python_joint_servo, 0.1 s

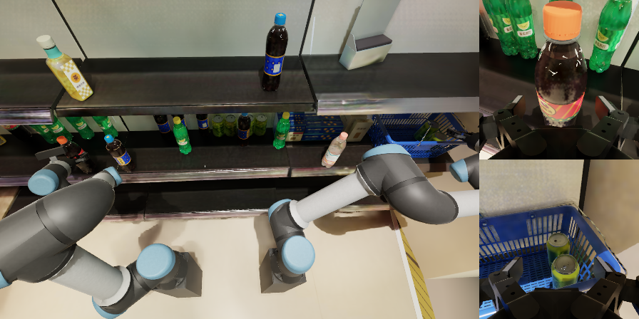R joints -261 -48 63 -141 -39 -45, 447 -1028 226, 83 -26 -50, -30 -95 0, 85. L joints -143 -81 127 -190 -104 10, 430 665 142, 77 27 -57, 33 -94 0, 85. Camera -168 -19 960, 57 -4 -82, -5 -100 2
right.servo_j([-4.561, -0.842, 1.091, -2.468, -0.684, -0.791])
right.gripper.move(0.085)
left.servo_j([-2.498, -1.406, 2.213, -3.315, -1.819, 0.178])
left.gripper.move(0.085)

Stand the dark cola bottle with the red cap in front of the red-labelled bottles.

left.servo_j([-2.509, -1.378, 2.186, -3.318, -1.810, 0.171])
